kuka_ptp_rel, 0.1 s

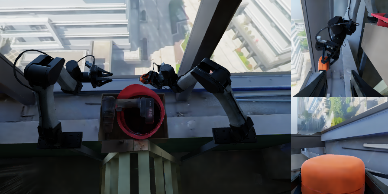R joints 45 142 69 39 -16 68, 364 -9 375, 38 75 -54, -5 -56 -82, 75. L joints -13 129 39 81 77 5, 312 191 508, 0 -100 -3, -100 0 5, 34. Camera -176 23 1351, 40 -2 -92, -3 -100 1

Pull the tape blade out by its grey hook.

R: PTP_REL {A1 0.13, A2 2.24, A3 2.22, A4 -1.12, A5 0.37, A6 -0.73}
R: GRIP(70.8)
L: PTP_REL {A1 -0.70, A2 2.24, A3 1.17, A4 -0.42, A5 -1.07, A6 2.07}
L: GRIP(33.5)
